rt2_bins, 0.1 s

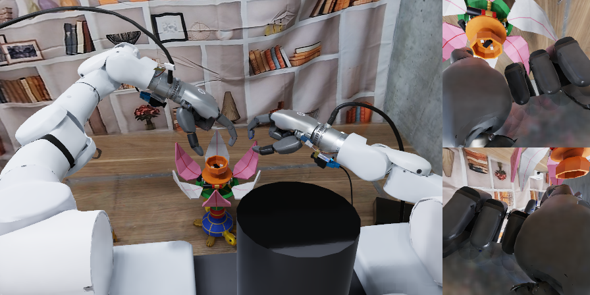R 510 -79 294, 20 71 -68, -90 -14 -41, 23, tips -31 -155 226, -28 -184 226, -7 -148 128, 12 -151 122, 32 -151 116. L 522 19 283, -25 -11 -96, 38 -92 1, 70, tips -51 130 234, -52 212 233, -12 147 136, 10 150 133, 29 151 125. Camera -204 71 813, 80 -8 -59, -10 -99 0

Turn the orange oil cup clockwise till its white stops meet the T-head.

0 128 128 128 128 128 128 191 128 128 128 128 128 128 128 128 128 128 128 128 128 128 128 128 130 128 132 125 142 75 128 128 128 128 128 128 128 128 128 128 128 128 128 128 128
